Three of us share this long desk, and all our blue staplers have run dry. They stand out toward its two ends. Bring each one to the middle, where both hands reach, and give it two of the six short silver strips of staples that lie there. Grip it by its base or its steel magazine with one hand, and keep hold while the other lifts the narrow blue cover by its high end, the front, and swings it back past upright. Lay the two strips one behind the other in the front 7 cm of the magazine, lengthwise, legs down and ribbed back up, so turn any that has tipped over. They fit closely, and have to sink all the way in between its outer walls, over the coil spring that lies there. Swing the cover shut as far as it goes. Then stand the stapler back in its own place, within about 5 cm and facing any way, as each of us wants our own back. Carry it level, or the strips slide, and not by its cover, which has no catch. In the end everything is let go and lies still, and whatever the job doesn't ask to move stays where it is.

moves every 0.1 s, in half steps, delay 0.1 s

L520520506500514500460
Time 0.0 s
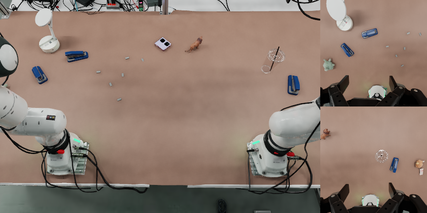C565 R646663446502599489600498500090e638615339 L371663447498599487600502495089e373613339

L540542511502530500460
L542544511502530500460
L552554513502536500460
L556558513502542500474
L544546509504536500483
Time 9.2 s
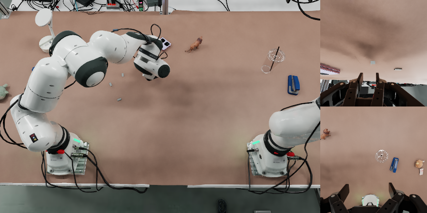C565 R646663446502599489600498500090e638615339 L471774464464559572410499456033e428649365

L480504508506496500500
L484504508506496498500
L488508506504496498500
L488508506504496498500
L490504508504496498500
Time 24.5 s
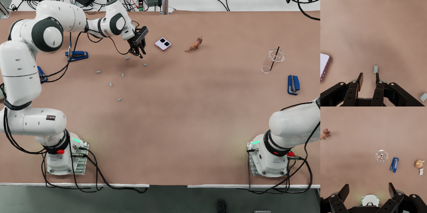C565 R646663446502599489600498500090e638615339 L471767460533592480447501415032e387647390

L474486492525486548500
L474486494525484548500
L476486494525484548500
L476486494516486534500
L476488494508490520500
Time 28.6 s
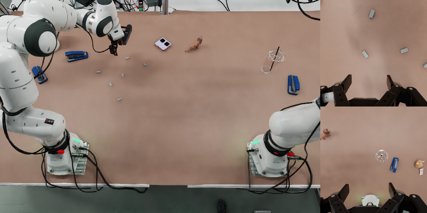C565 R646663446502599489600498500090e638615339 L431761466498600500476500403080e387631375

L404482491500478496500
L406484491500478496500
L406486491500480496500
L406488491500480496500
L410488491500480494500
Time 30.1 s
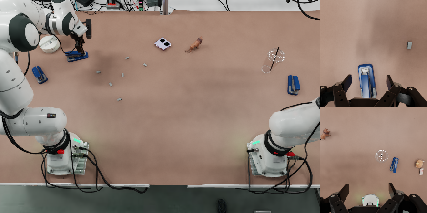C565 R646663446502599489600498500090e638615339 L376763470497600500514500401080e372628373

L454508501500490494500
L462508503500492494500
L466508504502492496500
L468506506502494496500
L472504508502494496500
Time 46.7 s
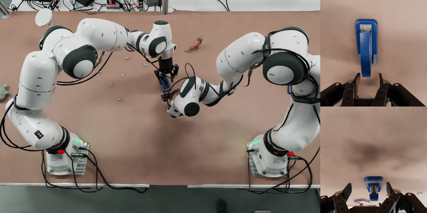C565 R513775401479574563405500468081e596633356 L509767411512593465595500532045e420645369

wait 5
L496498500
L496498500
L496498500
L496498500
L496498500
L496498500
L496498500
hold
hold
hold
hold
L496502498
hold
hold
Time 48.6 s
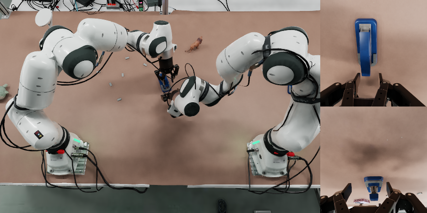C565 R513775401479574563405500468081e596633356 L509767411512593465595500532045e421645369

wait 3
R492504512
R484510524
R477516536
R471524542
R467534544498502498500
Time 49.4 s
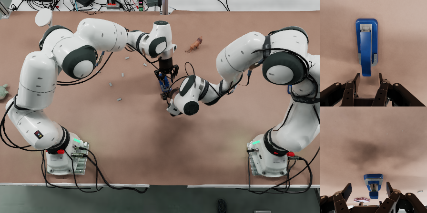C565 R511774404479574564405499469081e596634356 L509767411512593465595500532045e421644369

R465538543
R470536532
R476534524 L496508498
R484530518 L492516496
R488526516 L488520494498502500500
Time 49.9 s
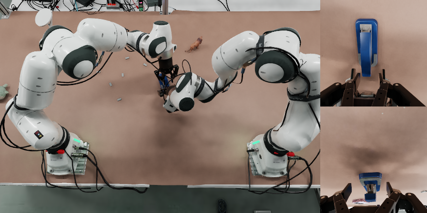C565 R508778410479574564404498471081e593638360 L509768411512593465595500532045e421644369

R488522514 L488520496
R490520512 L492516498
R490520510 L496516500
R490520510 L498520502
R490520508 L500522502
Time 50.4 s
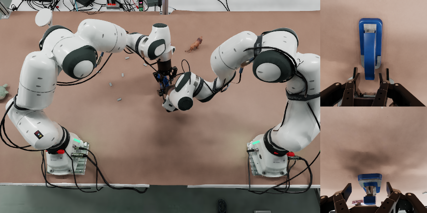C565 R507779411480574564404499471081e593640361 L507770410511593465595501532045e421644369

R492518508 L502522504
R492518508 L504518504
R492516508 L504514506
R492516506 L504512506
R492514506 L504512506
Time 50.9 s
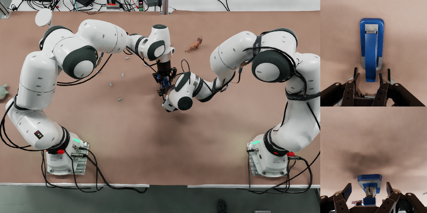C565 R507780412480574564404499471081e592640362 L507772409511593465595501533045e421645369

R494512504 L506512506
R496506502 L506510506
L506508504
L508502504
R502494498 L508498504
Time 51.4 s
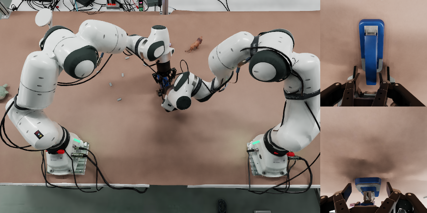C565 R506782413480575563405500470081e591642363 L506773410511593464595501531045e421645370

R502496498 L508496502
R502496498 L506498498
R502496498 L502498496
R502496498 L500500496
R502496498
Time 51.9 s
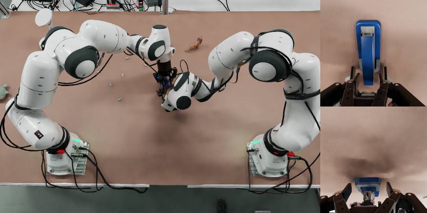C565 R506782413480575563405500470081e591642363 L507773410512593465595500531045e421646370

R502496498
R502496498
R502496498
R502496498
R502496498
R502496498
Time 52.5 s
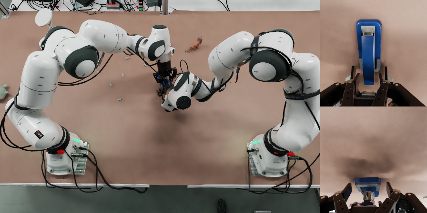C565 R506782413480575563405500470081e591642363 L507773410512593464595500531045e421646370

R502496498
R502496498
R502496498
R502496498
R502496498
R502496498502500500460 L500500500502500502460
R502496498502500500460 L500500500502500502460
R502496500500500500460 L500500500502500502460
R502498502500500500460 L498500500502500502471
R498500500500500500460 L498500500502500502476
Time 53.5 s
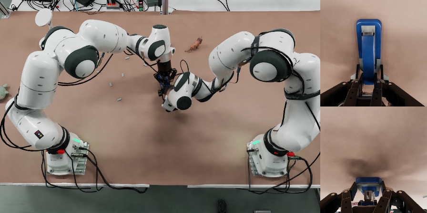C565 R506781412480575564405500469058e591642363 L507773410512592464595500531025e421646370

R498500502500500500460 L498502500502500502476
R498500502500500500460 L498502500502500502476
hold
hold
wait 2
L498494502
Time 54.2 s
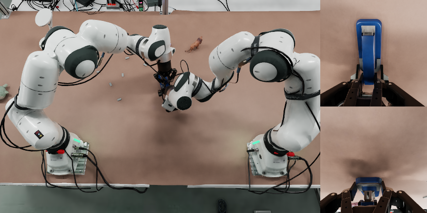C565 R506781412480575563405500469058e591642363 L507773410511593464595500531025e421646370

L496486504
L496476508
L494464510
L492450516
L490436522
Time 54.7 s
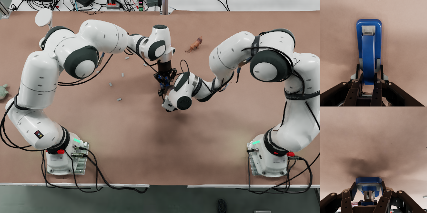C565 R506781412480574564405500469058e592642363 L507772410511593464595501531025e421646370

R502506498 L490426530
R504512496 L489420538
R506516492 L487420548
R506516492 L483422556
R504516490 L479430564
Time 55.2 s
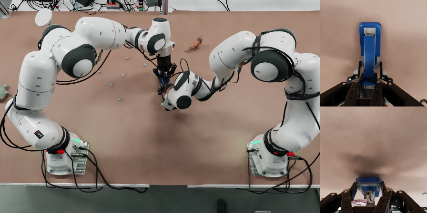C565 R506779414480574565405500470058e592641362 L506764414510593464595502531025e419644370

R504516490 L475438572
R502514490 L473448580
R500508494 L469456584
R498502496 L469468586
L469478586500504496490
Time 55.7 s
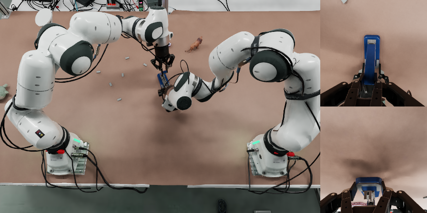C565 R506781412480574564405501469058e591642363 L503756423510593464595502533025e417644371

L471490586500506496490
L473500586500506496490
L473510584502506496490
L475516578502506496490
L479514570504508496490
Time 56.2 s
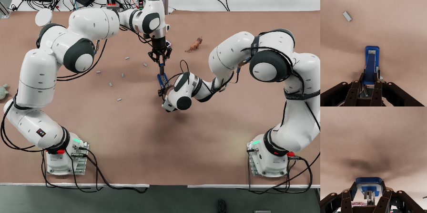C565 R506782412480574564405501469058e591642363 L500754433511592463594502533025e416647376

L481518564504508496490
L483520558504506496490
L485522554504506496490
L487522550504506496490
L487524546504506496490
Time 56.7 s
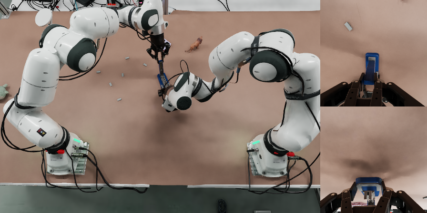C565 R506782412480574564405501469058e591642363 L498755439511592463594502533025e417651378

L489526544502506496490
L489526542502506496490
L491524536502506496490
L490522532502506496490
L492520526502506496490
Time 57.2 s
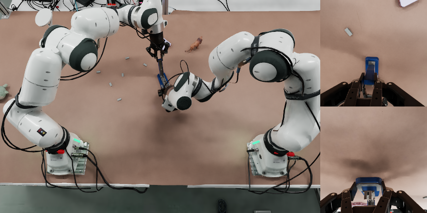C565 R506782412480575564405501469058e591642363 L497756443511593464594502533025e417653380

L494518522502506496490
L494518522502506496490
L494518520502506496490
L494518520502506496490
L494516518502506496490
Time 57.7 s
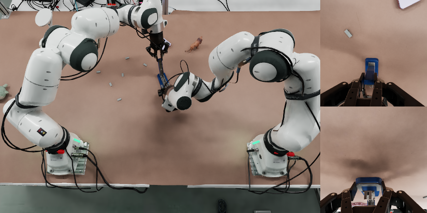C565 R506781412480575564405500469058e591642363 L497756443511593464595502533025e417654380

L494516516
L494516516
L494514514
L494514514
L494514514
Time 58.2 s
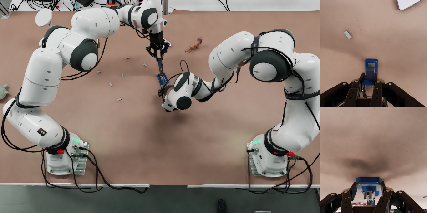C565 R506781412480575564405500470058e591642363 L496757444511593464595501532025e417654381

L494514514
L496514512
L496512510
L496510508
L496510506
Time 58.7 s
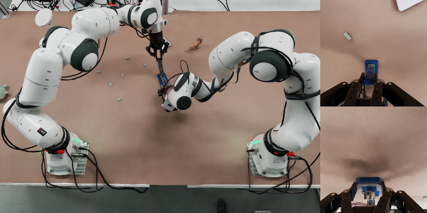C565 R506781412480575563405500470058e591642363 L496757445511593464595501531025e417655381

L496510506
R500498500500500500522 L500502498500502498521
R502498498500500500522 L504494490500502498521
R502496498500500500522 L504492490500502498521
R502494500502500500518 L504490488500502498513
R514482486 L504470488
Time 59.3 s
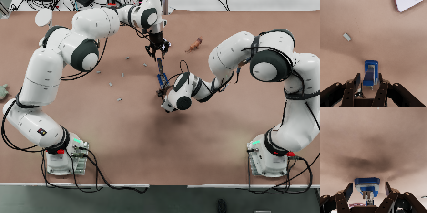C565 R505781411479575562405499469078e591642362 L496758445511593464595501531045e417655381

R526470468 L504454488
R535460449 L504426488
R545448441506500498500 L502402486
R563444461504518496460 L488410488508490504487
R580446485502534494460 L476428492520478510487
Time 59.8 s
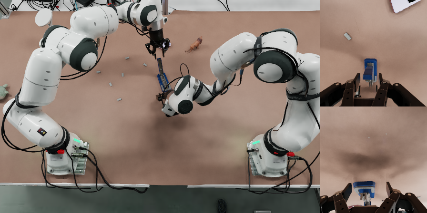C565 R506779402479577560405497470080e593639360 L497752446512593466595499530045e416653380

R586450503502546492460 L462458493526468514487
R588454509500548492468 L454480485530464518500
R588460511498548492484 L446490481530462520500
R588462511496548492492 L444492479532460520500
R590462513496550492500 L444492481530458520500
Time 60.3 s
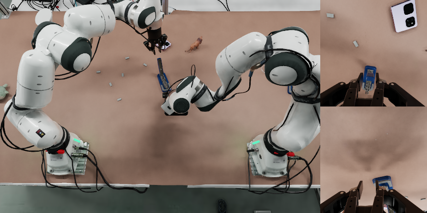C565 R518774399498581558400497501033e597632355 L492748451507599486589500546032e415643373

R590460513496550494500 L442490483530458520500
R588462513496550494500 L442492485528458522500
R586462511494550496500 L444496489528458522500
R582464513494550496500 L446506489528458524500
R580466515496550498500 L446518491526460524500
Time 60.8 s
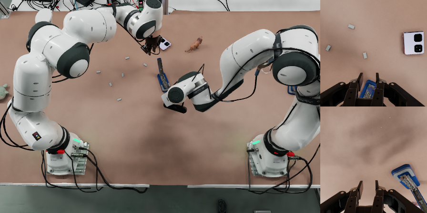C565 R530770399517586548406499535032e601629353 L484751453492599508575501566032e417638365

R572470517496546498500 L456540491520466520500
R562474517498542500500 L466562492516472514500
R554476517498538498500 L472576496512478510500
R548478517500536498500 L480586496508484506500
R542478519500536498500 L486590496504488504500
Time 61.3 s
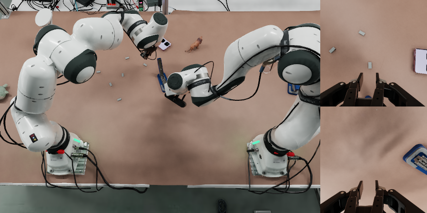C565 R539768401527589536420500561032e604627352 L478761453478596517564501577032e422640363

R538478521500536500500 L490588494502490500500
R530480520500526498500 L492558496502492500500
R532480524500532500500 L496526498502492498500
R536482527498540500500 L498498500502492498500
R538482533498548502500 L498482500502492498500
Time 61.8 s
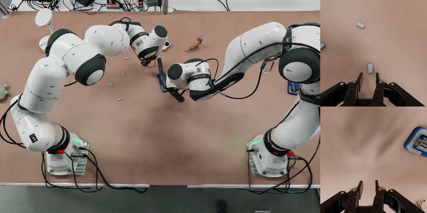C565 R542767403531591527435500576032e606627354 L477777452476596517563502578032e426647366

R539484541496552502500 L498478500502492498500
R539486543496554504500 L496482498502492498500
R537490541496554504500 L496484494502492498500
R535492540498554504500 L496486492
R535496538498554504500 L496490490
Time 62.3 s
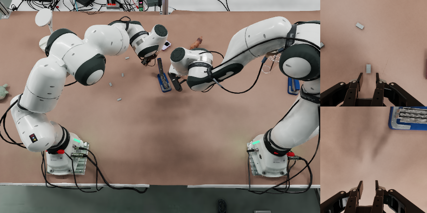C565 R547765408531594513464499593032e608627356 L477775453477596518561499579032e426647366

R532498534498552504500 L494496488
R528498530498546502500 L492500488
R526500528498538502500 L492502490
R518500520498524500500 L496502494
R518502518498522500500
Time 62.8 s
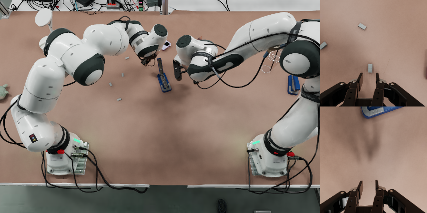C565 R551764413528596503493499600032e611627358 L477774452476596518560500580032e426646365

R516502518498524500500
R518502520500528502500
R520502524500528502500
R516504520500518500500
R514502516500510498500
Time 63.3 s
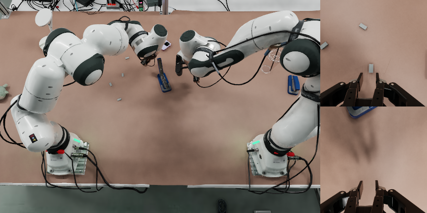C565 R552764415525597498508500600032e612627359 L476774452476596518560500580032e426646365

R510502510
R508504508
R508504508
R508504508
R506504506
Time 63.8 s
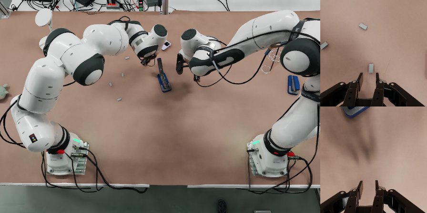C565 R553764416525597497511500599032e612627359 L476774452476596518560500580032e426646365

R504502504
hold
hold
hold
R506500508498516502500
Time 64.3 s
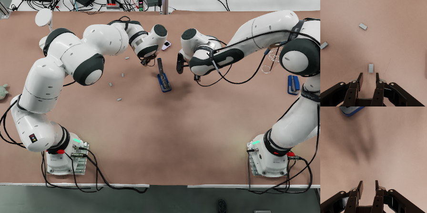C565 R554764417526597497512500599032e612628360 L476774452476596518560500580032e426646365

R512500518500534506500
R520498528502546510500
R522498534504550512500
R523498536506552514500
R520498534508554514500
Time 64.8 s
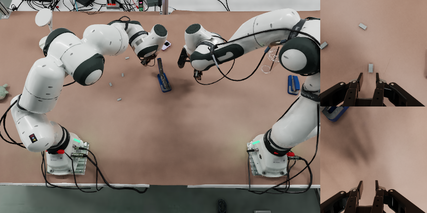C565 R556764420521597492534500594032e613628361 L476774452477596518560500580032e426646365

R520496532508554514500
R522494530510554514500
R524494528510554514500
R528492526512554512500
R532490524512554510500
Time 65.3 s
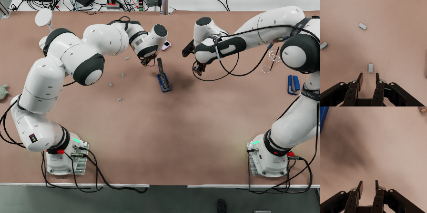C565 R559765427511599490565501576032e615628362 L476774452477596518560500580032e426646365

R534488522514554510500
R534486520514554510500
R536482519516554508500
R558482497512542506540
R580484477510530504540
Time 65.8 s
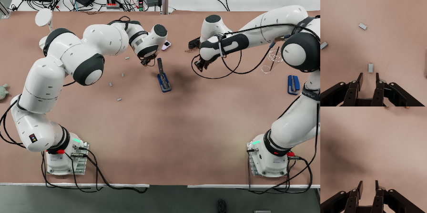C565 R562766433503600493587500550032e617627362 L476774452477596518560500580032e426646365

R597486459508520504540
R581484461508512502536
R585484457508510502523
R587484455506510502510
R597488453506512502500
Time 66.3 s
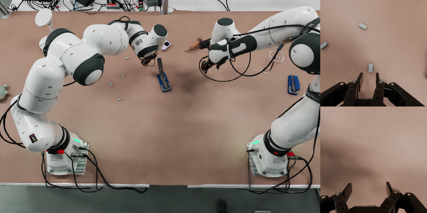C565 R574767430502600495592500538080e621624358 L477774452477596518560500580032e426646365

R579486463506508502500
R583486461508506502500
R587486459508506502500
R597488453508508502500
R579486459508504502500
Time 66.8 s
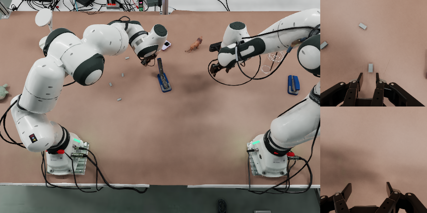C565 R588768425502600495595500531081e625621353 L477774452477596518560500580032e426646365

R581486459508504502500
R583486457508506502500
R595488453506508502500
R577488459506504502500
R581488459508504502500
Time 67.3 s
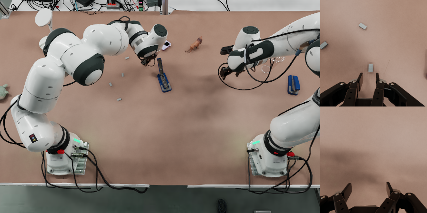C565 R602769419501600494597500525081e629618348 L477774452477596518560500580032e426646365

R583488457508506502500
R593490451508508502500
R573488459508506502500
R577486459508504502500
R579486457508504502500
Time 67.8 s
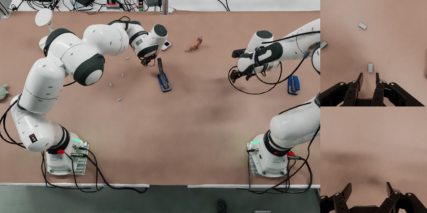C565 R615770414501600494598500519081e632616343 L477774452477596518560500580032e426646365

R591488455508506500500
R573488461508504500500
R575486461508504500500
R579486463508502500500
R593488461510502500500
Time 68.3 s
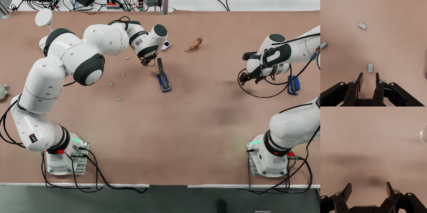C565 R628771410500600494599501513081e635615340 L477774452477596518560500580032e426646365

R574486467510500500500
R578486467508498500500
R580486467508498500500
R592486467508498498500
R572486471508496498500
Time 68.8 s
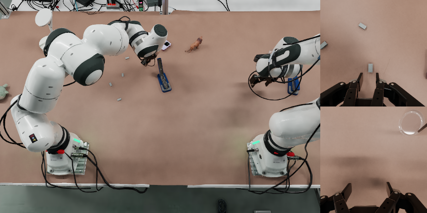C565 R643772406499600495600502510081e638615338 L477774452477596518560500580032e426646365

R574486471508496498500
R576484473508494498500
R590484473508494498500
R570484475508494496500
R572484481508496496500
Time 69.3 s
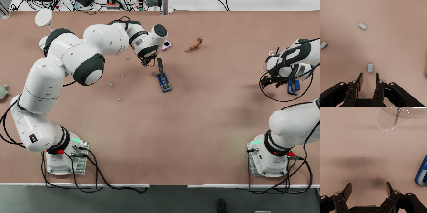C565 R657772404498600496600502508081e641615337 L477774452477596518560500580032e426646365

R574482487506496496500
R586482491506498498500
R570484493506496498500
R572486501504500498500
R574488509502504498500
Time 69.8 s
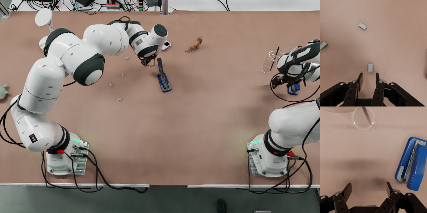C565 R671770403499600498600501506081e644615337 L477774452477596518560500580032e426646365

R584490517502508498500
R566496511
R566498521500510500500
R564500531498516500500
R567496539500520500500
